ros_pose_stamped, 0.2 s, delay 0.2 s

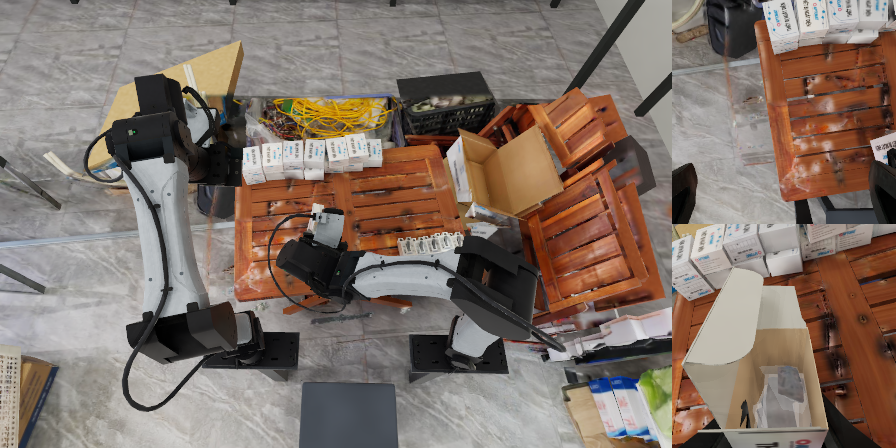R 237 88 112, 81 17 -56, 3 -97 -25, 37. L 271 278 304, 44 0 -90, 0 -100 -1, 98. Camera -136 36 883, 46 1 -89, 2 -100 0
right_pose: {position: {x: 0.2375, y: 0.0883, z: 0.1117}, orientation: {x: -0.882, y: 0.042, z: -0.455, w: 0.119}}
right_gripper: {position: 0.0368}
left_pose: {position: {x: 0.2711, y: 0.2776, z: 0.3036}, orientation: {x: -0.974, y: 0.002, z: -0.227, w: 0.003}}
left_gripper: {position: 0.0982}

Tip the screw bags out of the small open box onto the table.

right_pose: {position: {x: 0.2679, y: 0.1250, z: 0.1079}, orientation: {x: -0.916, y: 0.138, z: -0.303, w: 0.223}}
right_gripper: {position: 0.0331}
left_pose: {position: {x: 0.2712, y: 0.2776, z: 0.3038}, orientation: {x: -0.974, y: 0.002, z: -0.227, w: 0.003}}
